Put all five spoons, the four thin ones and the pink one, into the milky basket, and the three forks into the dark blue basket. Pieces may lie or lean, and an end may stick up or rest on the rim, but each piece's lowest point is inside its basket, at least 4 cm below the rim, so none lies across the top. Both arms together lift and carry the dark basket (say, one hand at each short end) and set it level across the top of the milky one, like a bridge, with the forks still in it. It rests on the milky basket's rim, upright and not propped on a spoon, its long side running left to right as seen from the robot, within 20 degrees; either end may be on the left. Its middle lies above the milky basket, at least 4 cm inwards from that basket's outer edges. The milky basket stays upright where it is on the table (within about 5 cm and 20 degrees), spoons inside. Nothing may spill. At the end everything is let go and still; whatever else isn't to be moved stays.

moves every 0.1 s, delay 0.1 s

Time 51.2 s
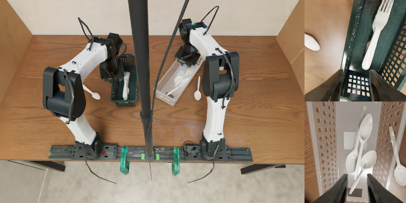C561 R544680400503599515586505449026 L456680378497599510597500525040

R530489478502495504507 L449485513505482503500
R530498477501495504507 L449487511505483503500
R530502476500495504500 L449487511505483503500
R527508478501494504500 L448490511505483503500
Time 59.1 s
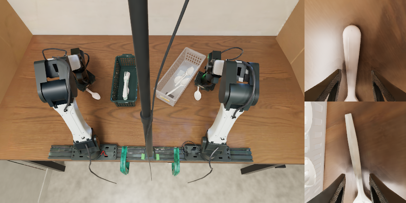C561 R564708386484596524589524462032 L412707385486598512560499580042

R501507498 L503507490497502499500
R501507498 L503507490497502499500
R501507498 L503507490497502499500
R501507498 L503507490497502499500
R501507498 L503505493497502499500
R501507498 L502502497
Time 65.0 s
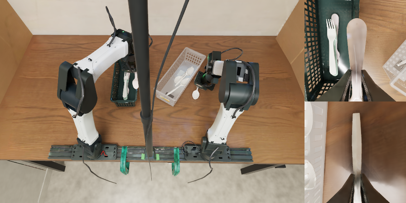C561 R564708387484595526589525463009 L484672385502597524600497501015

R501504497 L537488511507511499490
R501504497 L546488511507514499490
R501504497 L534490508506510499490
R501504497 L534489509506510499490
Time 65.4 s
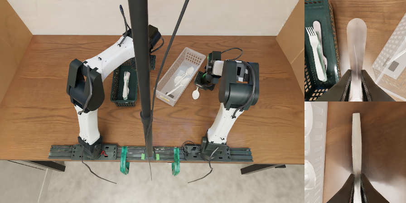C561 R564708387484595526589525463009 L495672386505596526599497489015

R501504497 L538488510506511499490
R501504497 L547488510506514499490
R501504497 L534491506505511500490
R501504497 L533492506505511500490
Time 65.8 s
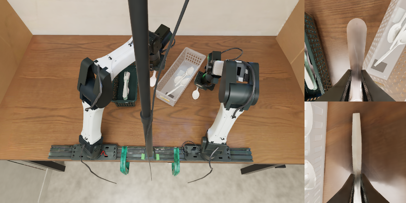C561 R564708387484595526589525463009 L509672388509596527597498476015

R501504497 L537490507505511499490
R501504497 L546490508506513499490
R501504497 L535491505505511499490
R501504497 L533497505505511499490
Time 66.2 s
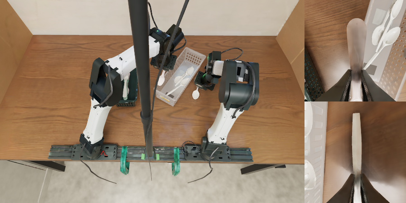C561 R564708387484595526589525463009 L519672389512595528594498466015

R501504497 L535500506505512499490
R501504497 L543505506505514499490
R501504497 L536518503505515500490
R501504497 L524527501504515500490
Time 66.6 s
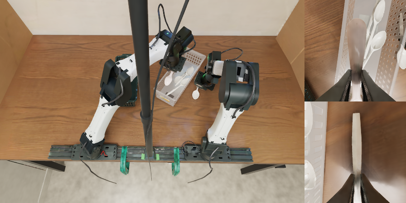C561 R564708387484595526589525463009 L531677390516594529588500453015

R501504497 L512523501503512499490
R501504497 L504523498501508500490
R501504497 L504519499501505499490
R501504497 L503518499501503499490
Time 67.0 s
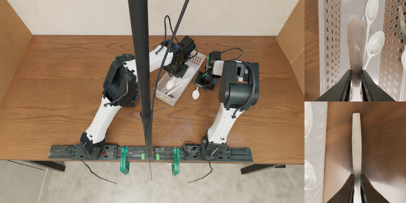C561 R564708387484595526589525463009 L533687391517594530584502446015

R501504497 L504515499
R501504497 L504512499
R501504497 L504509500
R501504497 L505507500
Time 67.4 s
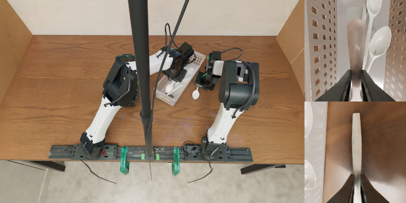C561 R564708387484595526589525463009 L533694390517594529584502445015

R501504497 L504507500
R501504497 L504508500
R501504497 L504507500
R501504497 L504507500
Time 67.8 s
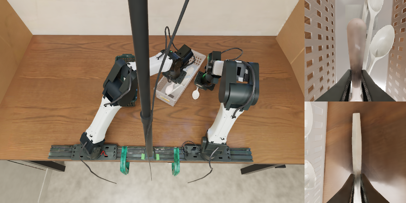C561 R564708387484595526589525463009 L533697391518594530584502445015

R501504497 L504509500
R501504497 L504508499
R501504497 L504506499
R501504497 L504502500
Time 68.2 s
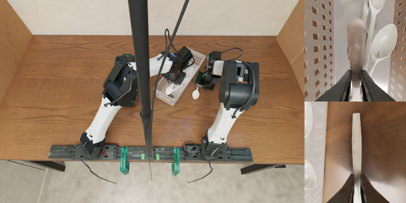C561 R564708387484595526589525463009 L533699390518594530584502445015

R501504497 L505500500
R501504497 L505500500
R501504497 L505500500
R501504497 L505500500
R501504497 L505500500
R501504497 L504500500
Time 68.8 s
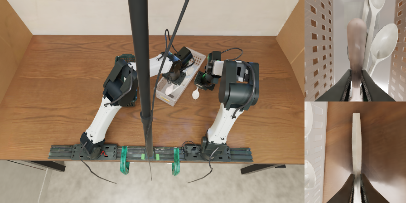C561 R564708387484595526589525463009 L533699391518594530584502445015

R501504497 L503500499
R501504497 L503500499
R501504497 L503499499
R501504497 L503499499
R501504497 L502499500
R501504497 L502499500
R501504497 L502499500
R501504497
R501504497
R501504497
R501504497
R501504497
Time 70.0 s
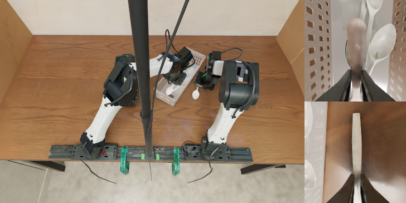C561 R564708387484595526589525463009 L533700390519594530583501445015

R501504497
R501494497 L501499501501500500518
R501484497 L501499500501500500518
R501477498 L500485500500499500514
R501471501 L499470500
R500467507503500500491 L501459502501499499500
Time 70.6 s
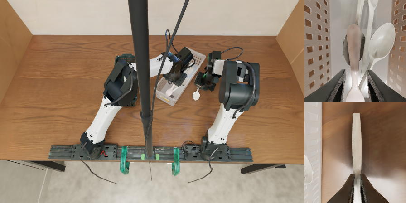C561 R564708384485597520589523461009 L533699389517594529583502444031

R500462512506500500491 L501450505505496496500
R500457517508500499491 L497447503506494495500
R500452521510501499491 L493439502506491495500
R500453526513500499491 L496439504508492494500
